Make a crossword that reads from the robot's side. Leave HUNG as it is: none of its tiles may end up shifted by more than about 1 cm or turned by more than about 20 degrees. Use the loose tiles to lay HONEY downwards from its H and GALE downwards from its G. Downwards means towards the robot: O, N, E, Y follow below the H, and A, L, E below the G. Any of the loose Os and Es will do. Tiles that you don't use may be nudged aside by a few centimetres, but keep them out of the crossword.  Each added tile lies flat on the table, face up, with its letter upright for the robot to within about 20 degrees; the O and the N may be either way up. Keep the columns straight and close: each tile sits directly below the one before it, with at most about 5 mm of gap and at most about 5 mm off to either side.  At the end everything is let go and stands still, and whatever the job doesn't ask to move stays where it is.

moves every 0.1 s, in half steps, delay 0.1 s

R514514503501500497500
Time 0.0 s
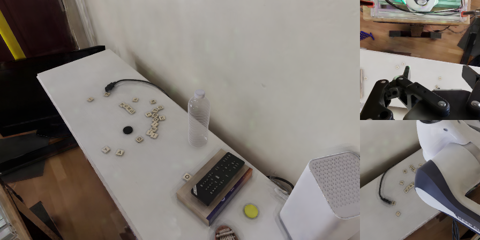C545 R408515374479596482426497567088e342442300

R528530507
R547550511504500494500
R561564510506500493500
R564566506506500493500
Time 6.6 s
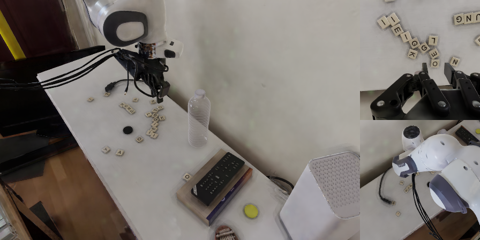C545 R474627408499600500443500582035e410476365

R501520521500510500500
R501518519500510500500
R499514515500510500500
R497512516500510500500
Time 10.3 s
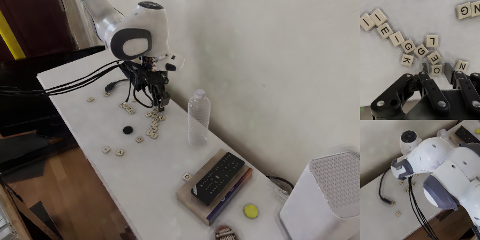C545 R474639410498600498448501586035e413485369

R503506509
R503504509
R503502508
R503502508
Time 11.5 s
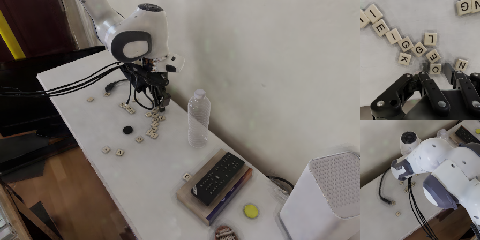C545 R475640411499600500448500586032e414486369

R499500498500500500468
R499500498500500500478
R499500498500500500483
R499500498500500500483
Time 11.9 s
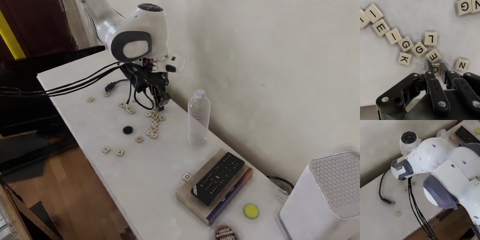C545 R475640411499600500449500586017e414486369

R499500498500500500483
R499500498
R499500498
R499500498
R498500501
R498500501
R498500501
R498488501
R498476501
R498464501
R497450499
R478446497500494500490
R458446496498490501490
R428454496498486501490
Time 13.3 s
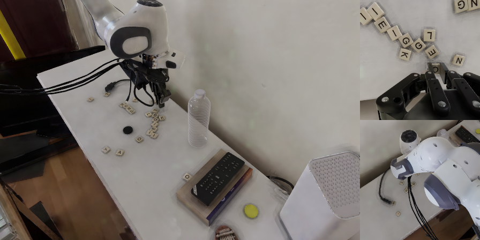C545 R475635411500600501448500585018e412483369

R408462498498484501490
R411470496498484501490
R407474496498484501490
R406476494497484499490
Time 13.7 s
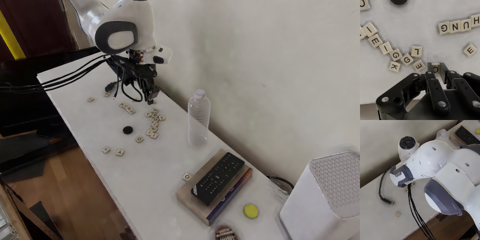C545 R463633412499600500443499582018e408477369

R406478494497484499490
R402482493499484498490
R409486495499484498490
R423486494499486498490
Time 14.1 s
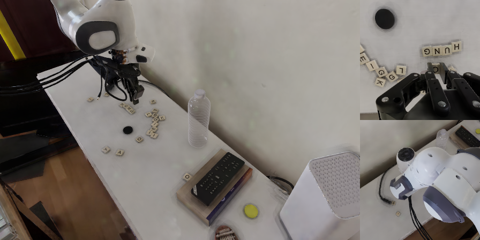C545 R449633413500600500437499578018e403474370

R436492494497486499490
R449494495497488499490
R461496497500488500490
R470494498500490500490
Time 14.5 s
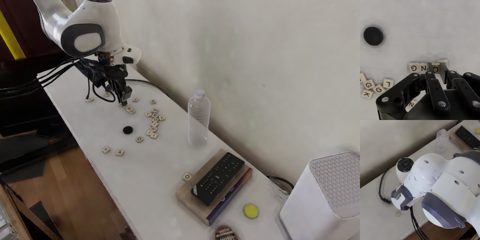C545 R440635412499600500433500574018e401473371

R478496497500490500490
R482498498499490498490
R485500499499490498490
R485502499499490498490
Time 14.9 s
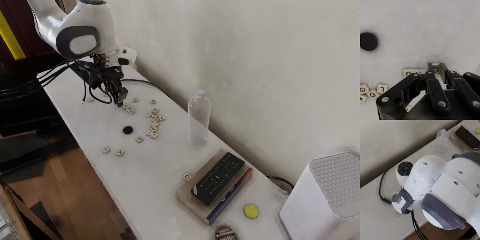C545 R437635412500600500431500572018e400473372

R485504501499490498490
R488508502500490500490
R492506503500492500490
R496504501500494500490
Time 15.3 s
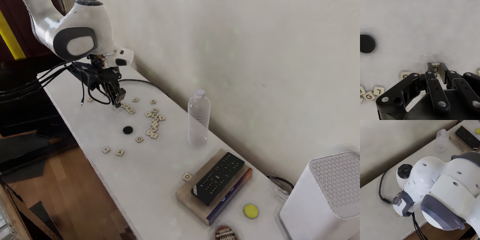C545 R435636412499600500429499570018e400473372

hold
hold
hold
R501506502
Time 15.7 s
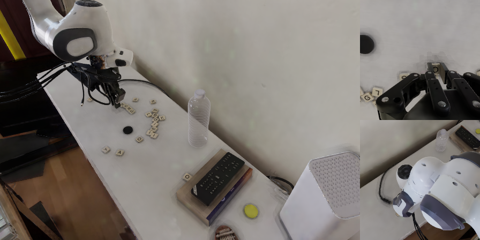C545 R435636412500600500428500570018e400473372

R503512501
R503514501
R503516501
R503514503
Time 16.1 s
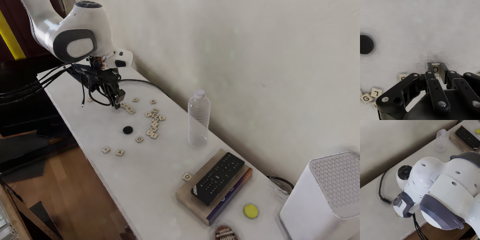C545 R435638411500600500428500569018e400474373

R504512505
R507510506
R507508508
R507506508
